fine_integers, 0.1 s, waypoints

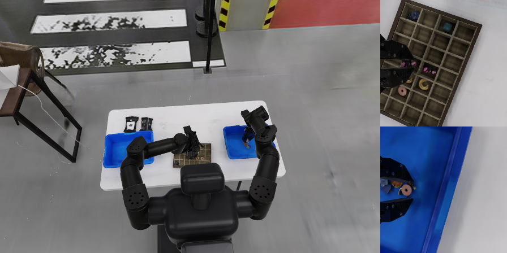R 517 -394 23, 0 0 -100, 31 -95 0, 32. L 407 -8 48, 0 0 -100, 25 -97 0, 14. Camera -160 44 1437, 50 -3 -87, -7 -100 0
51676,-39386,2266,30994,5009,58,3174,40747,-753,4759,-31156,-3984,-43,1424

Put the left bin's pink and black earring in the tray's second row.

51665,-39386,2303,31062,5124,12,3234,40658,-669,4357,-31139,-3955,-21,896
